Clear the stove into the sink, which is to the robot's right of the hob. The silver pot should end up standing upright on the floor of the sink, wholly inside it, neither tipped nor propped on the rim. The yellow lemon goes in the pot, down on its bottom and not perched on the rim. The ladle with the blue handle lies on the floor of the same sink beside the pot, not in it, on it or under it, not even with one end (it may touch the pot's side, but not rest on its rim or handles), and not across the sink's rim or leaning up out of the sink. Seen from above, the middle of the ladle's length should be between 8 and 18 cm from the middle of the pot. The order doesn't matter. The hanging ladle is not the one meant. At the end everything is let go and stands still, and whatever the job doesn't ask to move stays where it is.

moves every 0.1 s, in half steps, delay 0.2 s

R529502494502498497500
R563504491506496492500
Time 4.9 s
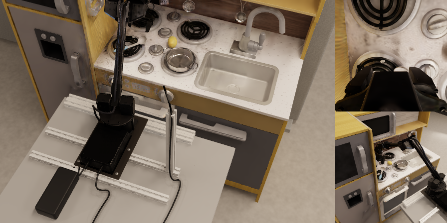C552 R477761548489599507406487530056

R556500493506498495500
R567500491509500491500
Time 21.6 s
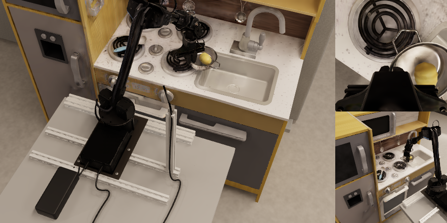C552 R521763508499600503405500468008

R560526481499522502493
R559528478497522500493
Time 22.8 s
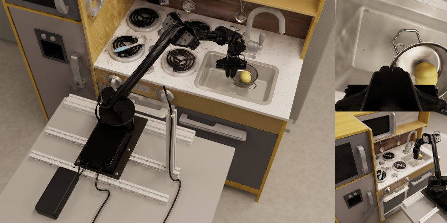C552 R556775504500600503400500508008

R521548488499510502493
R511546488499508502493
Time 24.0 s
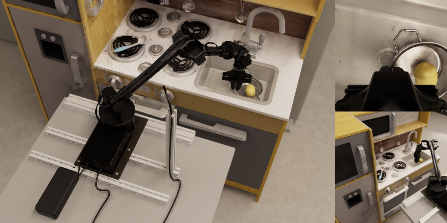C552 R561789503499600502401499517008

R502510494
R502510494
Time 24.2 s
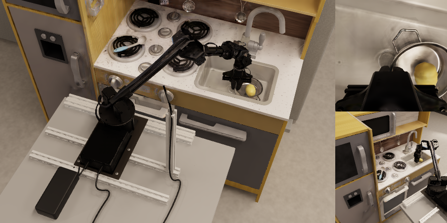C552 R562789503500600502401499517008

R502510494
R502508494
R501508496
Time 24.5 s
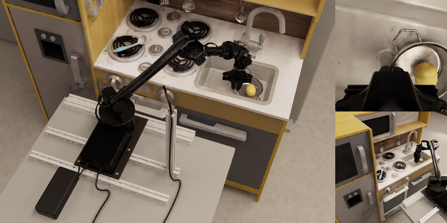C552 R562789503500600503401499517008

R498506496
R498506496
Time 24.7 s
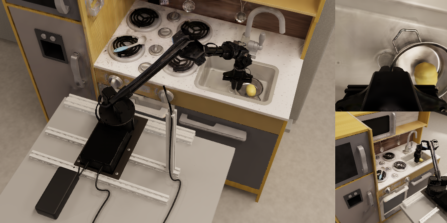C552 R562790503500600503401500517008

R500504497
hold
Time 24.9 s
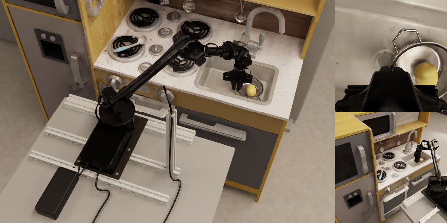C552 R562790503500600503401500517008

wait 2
R498502499500502500515
R500502500500502500515
R501502498500500500512
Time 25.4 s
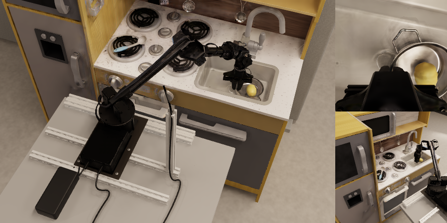C552 R562790503501600503402500518008

R502494504
R501492506
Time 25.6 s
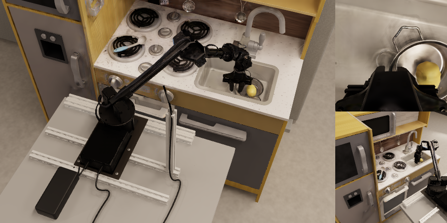C552 R562791502499600502402499519020

R503492507
R499494504
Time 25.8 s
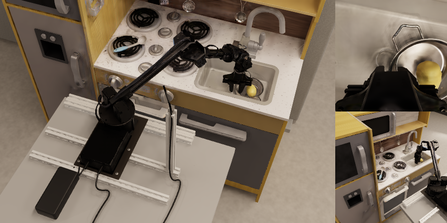C552 R562792501499600502402499519021

R498476503
R500456503
R493452507500502500500
R482454512501504498500
